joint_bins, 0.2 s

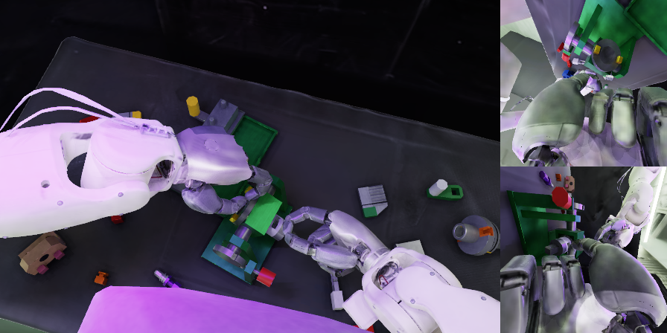R joints 74 -56 -16 107 -30 -12 -2, 367 -9 127, -16 97 -20, -73 2 68, 0, tips -35 -93 188, -35 -95 192, -21 -75 99, -2 -79 93, 15 -87 82. L joints 90 -58 -12 112 -95 12 -1, 389 54 177, -11 -34 -94, 87 -49 7, 0, tips -37 93 188, -38 98 190, -20 75 102, 0 77 95, 19 83 84. Camera 187 3 796, 38 9 -92, 24 -97 0

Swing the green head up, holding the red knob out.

127 130 128 125 126 127 130 0 128 128 128 128 128 128 128 128 128 128 128 128 128 128 128 128 128 128 128 128 128 128 0 128 128 128 128 128 128 128 128 128 128 128 128 128 128 128
